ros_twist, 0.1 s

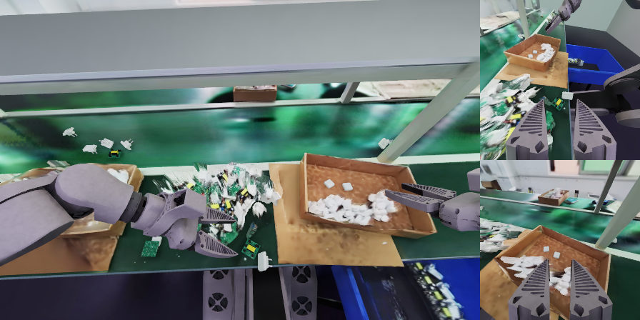R 468 -379 155, 66 27 -70, 37 -93 -1, 55. L 337 106 139, -2 -70 -72, -99 -9 12, 77. Camera 212 67 646, 60 3 -80, 2 -100 -2

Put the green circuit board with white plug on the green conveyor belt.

right_twist: {linear: {x: 0.000, y: 0.000, z: 0.000}, angular: {x: 0.00, y: 0.00, z: 0.00}}
right_gripper: {position: 0.056}
left_twist: {linear: {x: -0.007, y: -0.037, z: -0.069}, angular: {x: 0.25, y: -0.15, z: -0.97}}
left_gripper: {position: 0.078}
